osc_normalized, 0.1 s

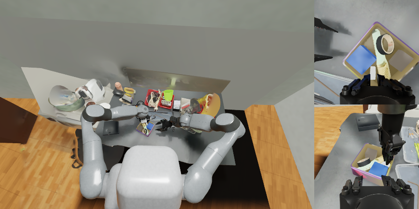R 415 -53 94, 2 71 -71, 100 -4 -1, 48. L 473 38 37, 2 -9 -100, -21 97 -9, 18. Camera 42 -46 1295, 44 -1 -90, 2 -100 2

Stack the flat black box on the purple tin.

[0.000, 0.000, 0.000, 0.000, 0.000, 0.000, -0.07, -0.005, -0.009, 0.006, -0.002, 0.001, -0.006, 0.41]
